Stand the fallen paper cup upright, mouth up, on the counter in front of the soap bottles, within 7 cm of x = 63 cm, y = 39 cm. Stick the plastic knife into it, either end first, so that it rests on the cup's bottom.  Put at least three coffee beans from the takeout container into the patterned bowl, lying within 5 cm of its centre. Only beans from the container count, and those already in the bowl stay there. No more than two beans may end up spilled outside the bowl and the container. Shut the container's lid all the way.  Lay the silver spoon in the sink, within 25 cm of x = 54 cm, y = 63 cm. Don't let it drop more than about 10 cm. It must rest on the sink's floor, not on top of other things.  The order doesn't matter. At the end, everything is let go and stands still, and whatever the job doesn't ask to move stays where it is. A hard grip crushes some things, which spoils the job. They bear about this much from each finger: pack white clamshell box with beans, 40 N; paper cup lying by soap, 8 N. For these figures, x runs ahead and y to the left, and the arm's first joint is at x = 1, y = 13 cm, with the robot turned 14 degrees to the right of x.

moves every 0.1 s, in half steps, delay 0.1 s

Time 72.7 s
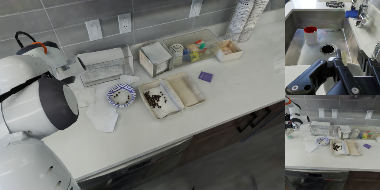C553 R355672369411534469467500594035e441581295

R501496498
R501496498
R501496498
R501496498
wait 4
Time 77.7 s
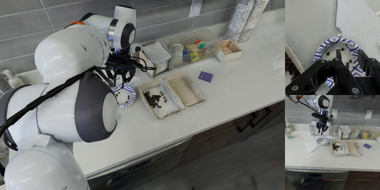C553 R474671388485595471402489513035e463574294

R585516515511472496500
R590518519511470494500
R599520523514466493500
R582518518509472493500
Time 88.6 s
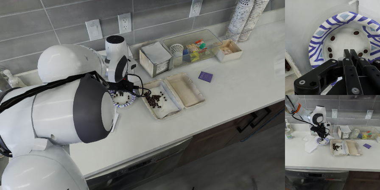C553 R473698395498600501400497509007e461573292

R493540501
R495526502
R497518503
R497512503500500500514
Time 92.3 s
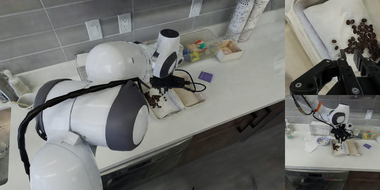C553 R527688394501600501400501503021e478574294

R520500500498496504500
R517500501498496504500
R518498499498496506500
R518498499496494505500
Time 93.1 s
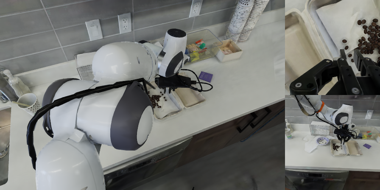C553 R533688394501600501400501502021e480576296

hold
hold
hold
hold
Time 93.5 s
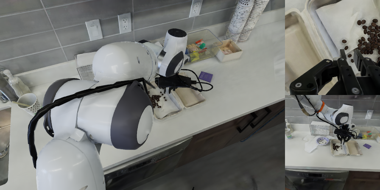C553 R533688394500600500400500501021e480576296

hold
hold
hold
hold
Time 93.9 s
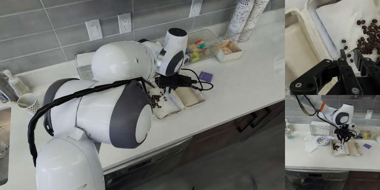C553 R532688394499600500400499500021e479577297

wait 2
R499526491
R497546486
R497552486
R500556489
R501552494
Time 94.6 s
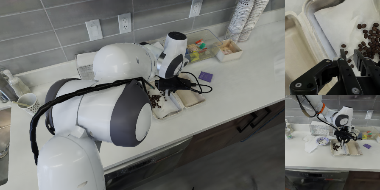C553 R532693392498600498400499501021e479578298

R499538497
R498534499
R496530500
R496528500
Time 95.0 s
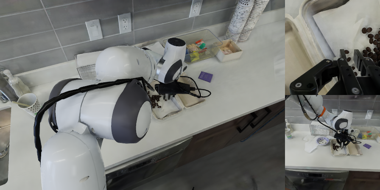C553 R533699392499600497400499501021e479580300

R496522500
R496520500
R495520502
R495522502
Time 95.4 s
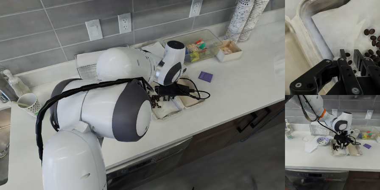C553 R533702391499600497400499501021e479581301

R495524502
R495520502
R497514501
R497508501
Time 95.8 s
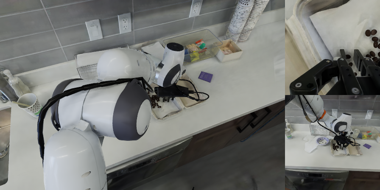C553 R532704391499600497400499501021e479582302

R497506501506498501500
R497504501506498502500
R497504501
R496502498
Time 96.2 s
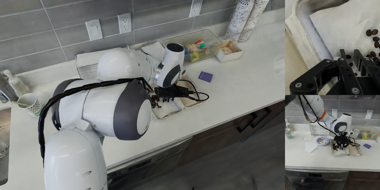C553 R532705392499600498400499500021e480582302

hold
R494496498
R494496498
R495496496
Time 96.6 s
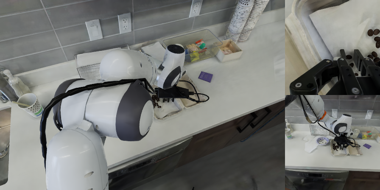C553 R533705392499600500400499500021e480582302

R495496496
R497496497
hold
hold
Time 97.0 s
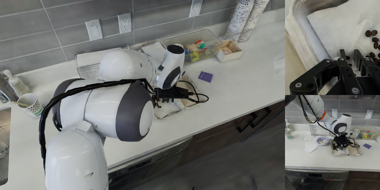C553 R532705392498600500400498500021e480581301

hold
hold
hold
hold
R503500499500500500478
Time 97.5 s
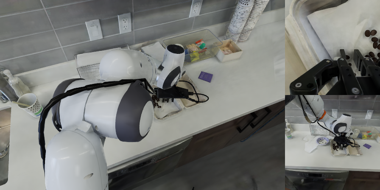C553 R532705392498600500400498500021e480581301

R503500499500500500478
R502500501500500500482
R500500500500500500490
R500500500500500500490
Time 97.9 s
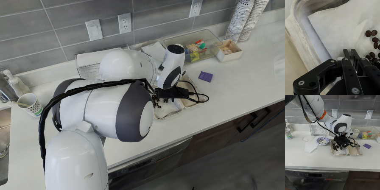C553 R532705392498600500400498500010e480581301

R500500500500500500490
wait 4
R496478500
R491456501
R454428500
R416406497
R395418492
R391438486495502496490
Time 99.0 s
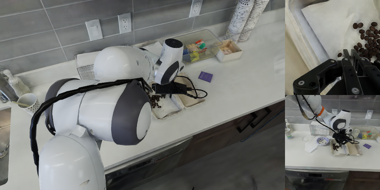C553 R526696394497600502400497499010e478577298

R398462478493504495490
R434482476493504495490
R440494478493504495490
R438498482494504493490
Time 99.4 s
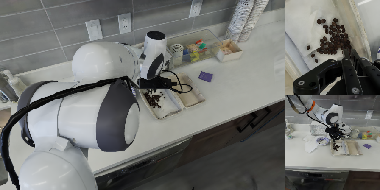C553 R509690394496600502400496498010e473572292

R426500485494504493490
R439500491496504494490
R433500493498504495490
R431500494499504493490
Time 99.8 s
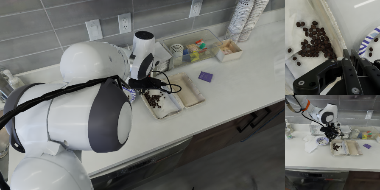C553 R498690392496600500400496498010e470570290

R422500495499504493490
R441498496501504494490
R440508498501504494490
R440518498501504494490
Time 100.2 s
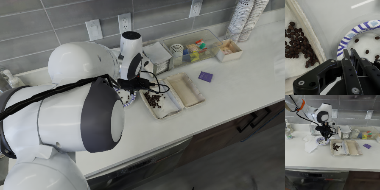C553 R486690392496600500400496498010e466569289

R449520498501504494490
R452538499501504494490
R461552500501504492490
R472560503499504493490
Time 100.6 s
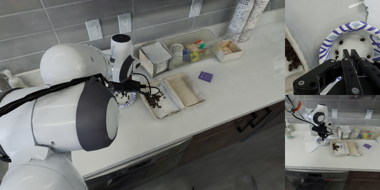C553 R477693391495600500400495498010e464569289

R482566507499504493490
R491556511499504493490
R494548513501504494490
R499532513501504494490
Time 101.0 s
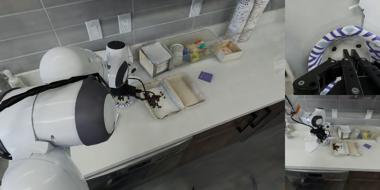C553 R473700390497600499400497498010e463571291

R499520513502504496490
R499512513502504496514
R499510513502504496511
R500510511502504496511
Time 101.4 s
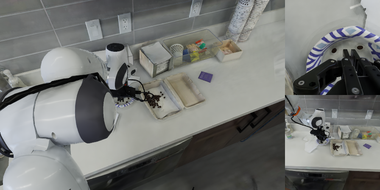C553 R473702390497600499400497498015e462572292

R500510511
R501510509
R501508507
R503506508
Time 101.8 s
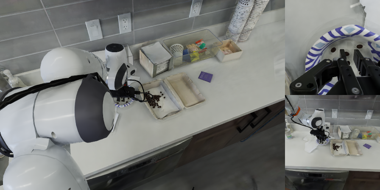C553 R473703391498600500400498499021e462572292

R504502506
R506498507
R505496504
R506498502
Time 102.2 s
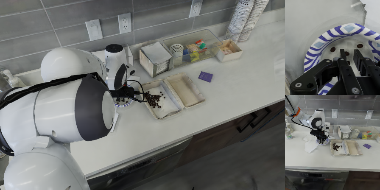C553 R473704392498600500400498500021e461573293

R522460501
R541422500
R563412501
R574412495
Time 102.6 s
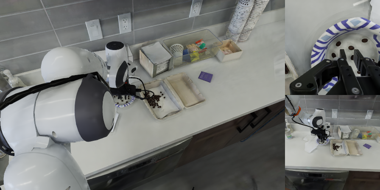C553 R476700394500600501400500500021e462573293

R576426489496500505500
R582452487496498505500
R585472489496496505500
R585484491496494505500
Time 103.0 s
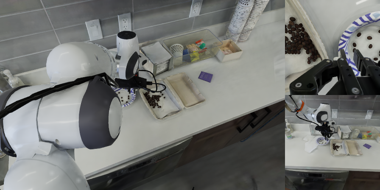C553 R489690395501600502400501502021e466571290

R585490495496494505500
R587494500496494505500
R585496504498494506500
R586500509498496506500
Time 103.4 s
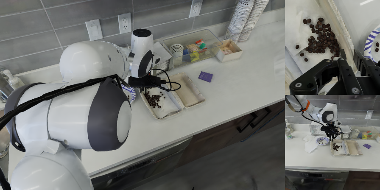C553 R504688395501600501400501502021e470571291

R583500510497496507500
R576500511497496507500
R551500509499496508500
R539500510499496508500e528516516
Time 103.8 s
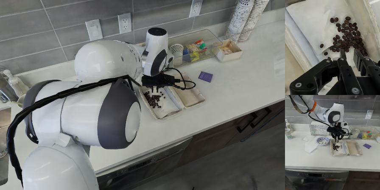C553 R518688395503600500400503502021e474574294

R531500509499496508500
R527500507500496511500
R525500507499496508500
R520500504499496508500
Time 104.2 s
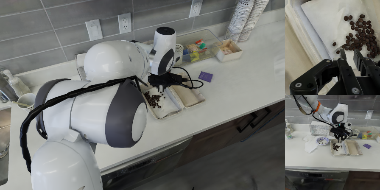C553 R526688396503600500400503502021e477576296

R511500505499496508500
R507500505501494509500
R505500504501494509500
R505498504500496511500
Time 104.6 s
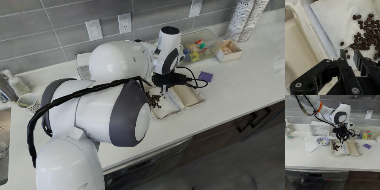C553 R530688397503600500400503502021e479577297

R505498504500496511500
R498500504500496511500
R492500503500496511500
R486502503500496511500
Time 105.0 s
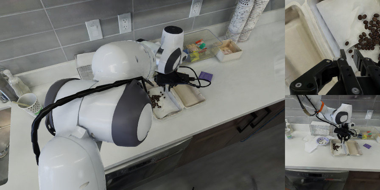C553 R532688397503600499400503502021e480577298

R483500504500496511500
R483500504502496510500
R486500503502496510500
R489500500501496509500
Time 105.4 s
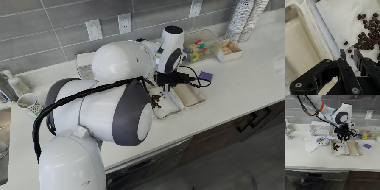C553 R532688397502600499400502501021e480578298

R494498499499498506500
hold
hold
hold
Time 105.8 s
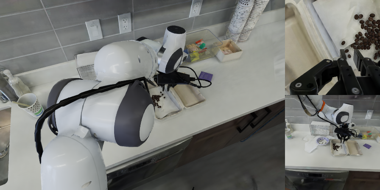C553 R531688397498600500400498500021e481578298

hold
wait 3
R502510496501486498500
R502520494501472498500
R505528493501460498500
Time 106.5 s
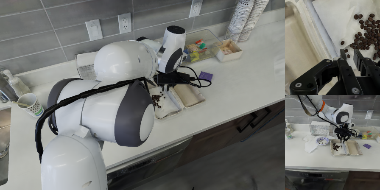C553 R530688397498600499400498497021e481578298

R506534492503454499500
R509538493503452499500
R509538493503452497500
R509538495504460495500
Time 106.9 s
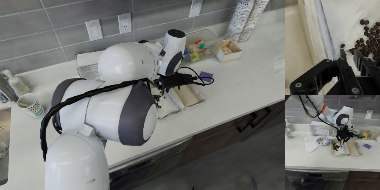C553 R530693397497600498403496475021e482579299

R507538494504466495500
R505538493502478494500
R505536493502486494500
R506532496502492494500
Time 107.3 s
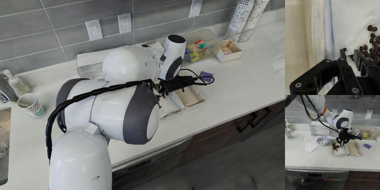C553 R531698396496600498408496460021e483581300

R506522496502496494500
R505518498502496494500
R505516498504498495500
R507518499504498495500
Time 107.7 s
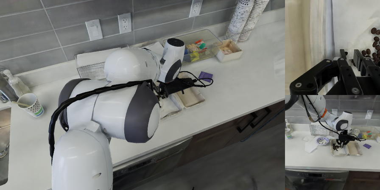C553 R531702396497600498409496459021e484582302

R505520498504498495500
R505520498
R503514497
R503510497
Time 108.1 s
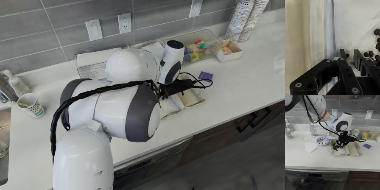C553 R531704396497600498409497459021e484583302

R503504497
R503502497
hold
hold
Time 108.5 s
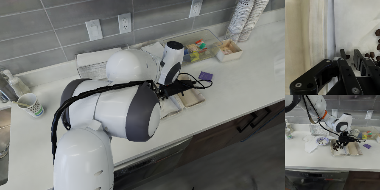C553 R531705396497600498409497459021e484584303

R502500496
R500498496
R500496496
R499496493
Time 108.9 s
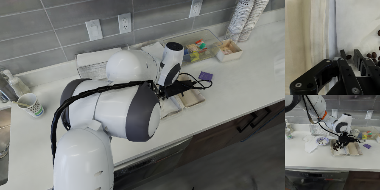C553 R531705397498600500409498458021e484584302

R499496493
R499496493
R500496496
hold
